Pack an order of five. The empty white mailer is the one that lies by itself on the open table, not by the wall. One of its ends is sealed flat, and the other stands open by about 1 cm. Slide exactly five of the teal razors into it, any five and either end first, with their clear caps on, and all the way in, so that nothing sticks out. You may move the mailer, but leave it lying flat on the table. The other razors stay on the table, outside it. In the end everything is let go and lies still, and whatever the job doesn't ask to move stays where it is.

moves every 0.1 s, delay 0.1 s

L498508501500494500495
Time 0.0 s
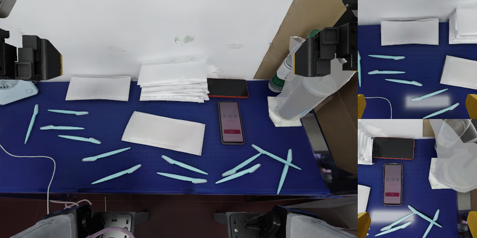C563 R569559313499588548600500501094 L433556312497586551600503500094

L495515501500487499495
L492522501500480499492
L492522499501476499494
L491521498502473499491
L489521499503471499493
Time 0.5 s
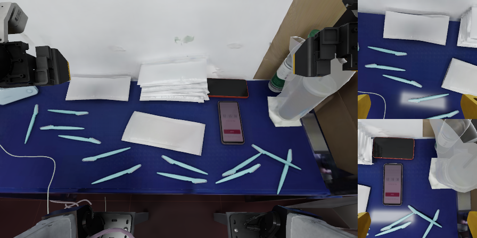C563 R569559313499588548600500501094 L431565313490588547599503516083

L489522499503471499491
L488522499503470499494
L488522499503470500491
L488521499503470500493
L488521500503470500491
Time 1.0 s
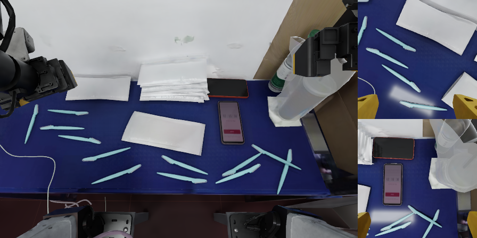C563 R569559313499588548600500501094 L428576313476588541588502547068

L487523501503470500494
L488525502502470500491
L488528501502471500493
L488527502502471500491
L488526502502471501494
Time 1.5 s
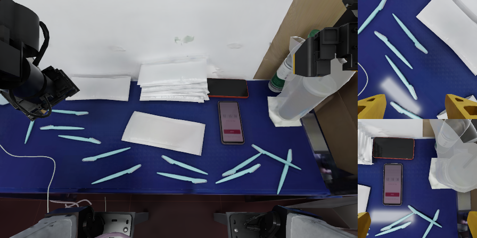C563 R569559313499588548600500501094 L425586313464588530567502574054

L489526503502471501491
L489527502503471501493
L489527501503471501491
L490526501503471501494
L489527502503471501491
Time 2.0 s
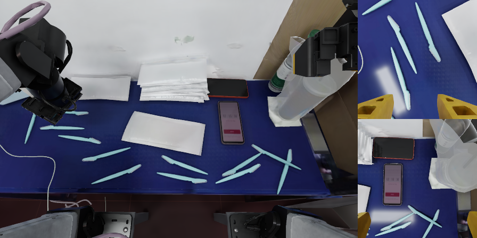C563 R569559313499588548600500501094 L421598313457589516539503592039

L489527502503471502493
L488527501503472502492
L487525500503474502495
L489518500503480503500
L487515498502486504500
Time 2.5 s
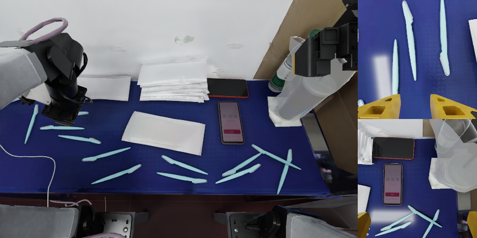C563 R569559313499588548600500501094 L419609314454589502509503600027

L487513499501491505500
L487513498500494505500
L488512497499496505500
L489509497499497505500
L489509497498498505500
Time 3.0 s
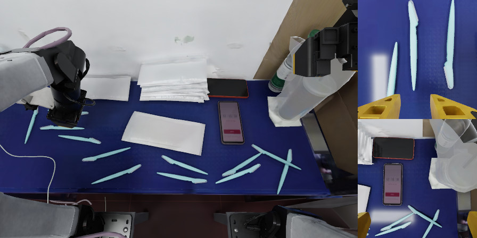C563 R569559313499588548600500501094 L417613314452588499501501600027

L489509497498498505500
L490508497498498504500
L491506497499498504500
L491505498499499504500
L492505497499499504500
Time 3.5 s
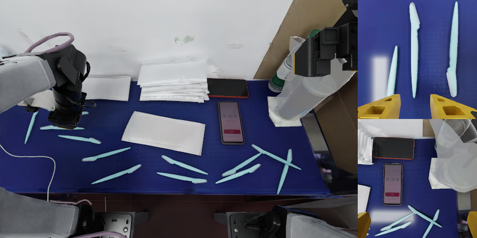C563 R569559313499588548600500501094 L415616314450587498500502600027

L493504497498499503500
L494503497498499503500
L494502498499499503500
L494501498499499503500
L494501498499499503500
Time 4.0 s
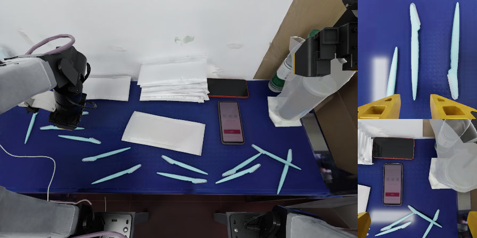C563 R569559313499588548600500501094 L415616314450586498500502600027

L494501498
L494501498
L494502498
L495502498
L497502498
L498501499
L498501499
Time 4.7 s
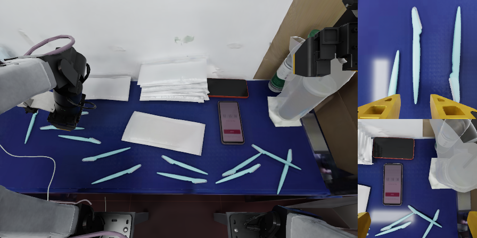C563 R569559313499588548600500501094 L414616314448585497499503600027

hold
hold
L495509500
L491517501499499502500
L488524499497499503500
L488524498497500504500
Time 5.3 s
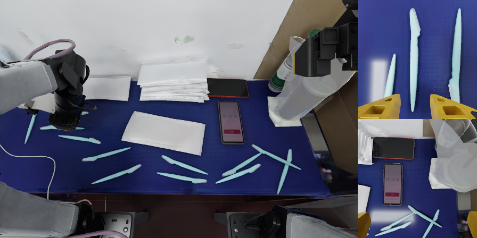C563 R569559313499588548600500501094 L412620314447585497498502600027

L489519498497500504500
L491515498497500503500
L493513499498501503500
L495511499
L496509498
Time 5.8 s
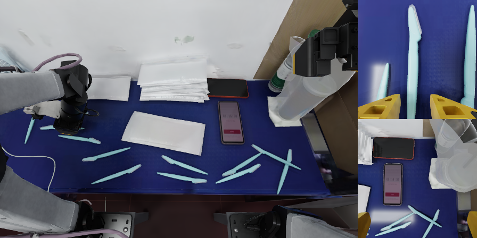C563 R569559313499588548600500501094 L408628314444582496497503600027

L497508498
L498508499
L499506499
L499505499
L499505498
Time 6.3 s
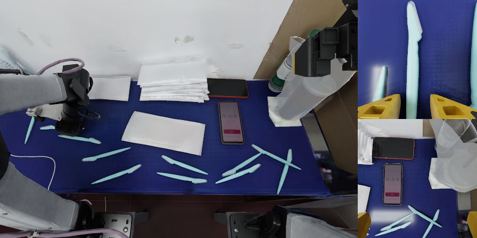C563 R569559313499588548600500501094 L407630314443582496498504600027

L500505498499500499490
L501505497498500499490
L501505497498500499495
L501505497
L501504497498500499483
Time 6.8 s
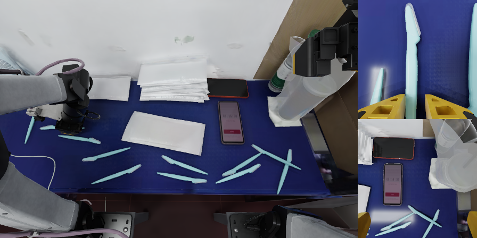C563 R569559313499588548600500501094 L407630315442581496498503600018

L502502497498500499483
L502502497499500498492
L502502498499500498492
L502502498499500498492
L502502498
L502502498
L502502498
L502502499
L502502499
L502502499
L502502499
L502502499
L502502499
L502502499
L502502499
L502502499
L502502499
L501492500499505499492
L499481500499509500492
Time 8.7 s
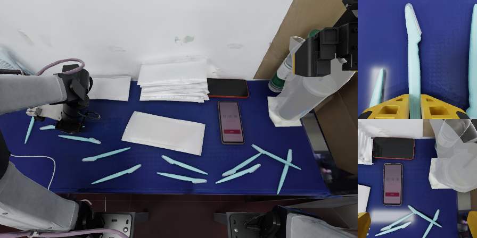C563 R569559313499588548600500501094 L407630315442581496498503600009

L499468501499515501492
L499457503500520501492
L498449506502522503492
L497449506501523503492
L498464504487537506492
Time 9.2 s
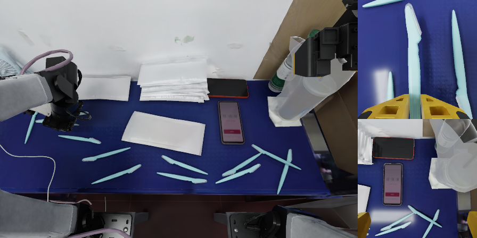C563 R569559313499588548600500501094 L407620314445584505517505599009

L497477504474550510492
L498484505465561513492
L497485505461566515492
L496485505459569515492
L496485505459570516492
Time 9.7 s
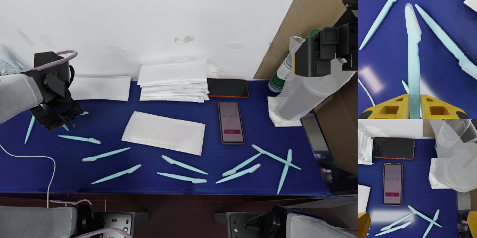C563 R569559313499588548600500501094 L407617314446584509569537562009

L500484507471559510492
L503483508483546504492
L506481509493536499492
L507481509498531496492
L509483509500529494492
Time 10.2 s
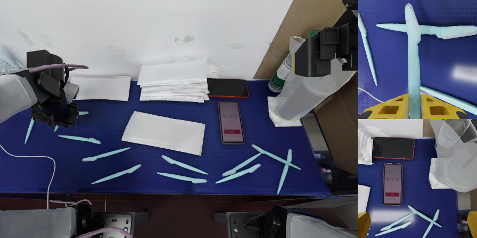C563 R569559313499588548600500501094 L409616315453587515587548495009

L511485509500528493492
L512485509500528492492
L513483509501528492492
L512480513503528492492
L511476517505528492492
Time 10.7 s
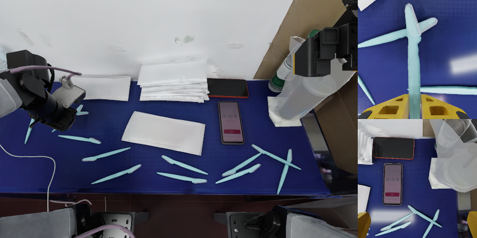C563 R569559313499588548600500501094 L413616314472594520587533464009

L511473519506527493492
L511474518505527493492
L511477517505528492492
L510480518504527492492
L510483517504528492492
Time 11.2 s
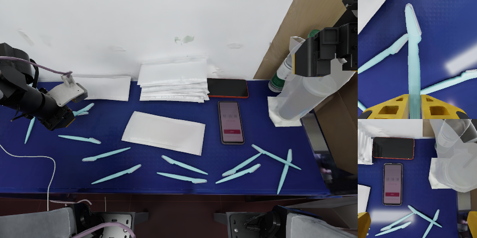C563 R569559313499588548600500501094 L417612316494597524576520439009

L511484517504528492492
L510483516504528491492
L510483516504527491492
L510484517505527492492
L510484517505527492492
